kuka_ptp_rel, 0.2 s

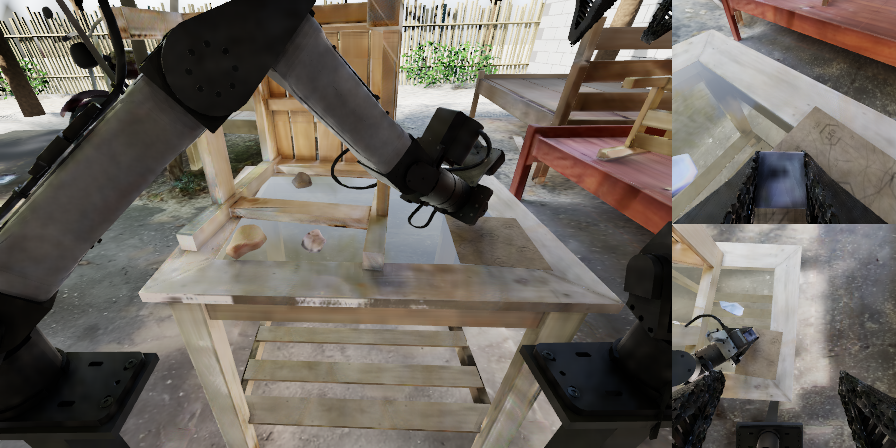R joints -14 77 99 -85 -6 -12, 273 -355 309, 45 1 -89, -1 -100 -1, 94. L joints -62 142 98 13 -6 -2, 322 -260 34, 48 -71 -51, -83 -56 -1, 34. Camera -172 2 304, 85 0 -52, -1 -100 -1

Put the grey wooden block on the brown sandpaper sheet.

L: PTP_REL {A1 -0.01, A2 0.11, A3 0.08, A4 -0.34, A5 0.09, A6 -0.34}
L: GRIP(29.1)
